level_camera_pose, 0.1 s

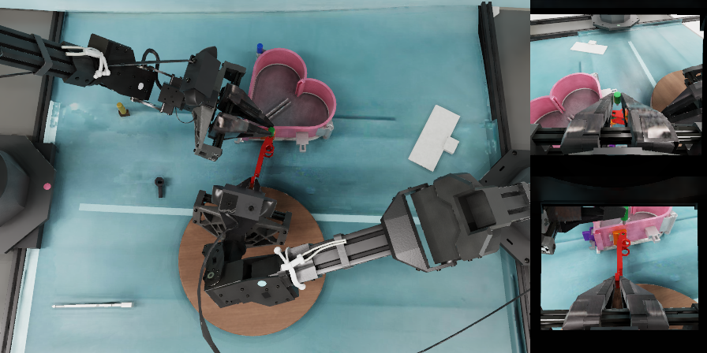R 10 773 207, 21 47 86, 97 0 -24, 5. L 31 710 284, 93 27 -23, -24 1 -97, 9. Camera 815, 4 96 27, 100 -4 0
R503693302521547586597500476005 L508677321593527477476501403009

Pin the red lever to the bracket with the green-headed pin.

R503693302521547586597500477000 L508678322594526477476503403000
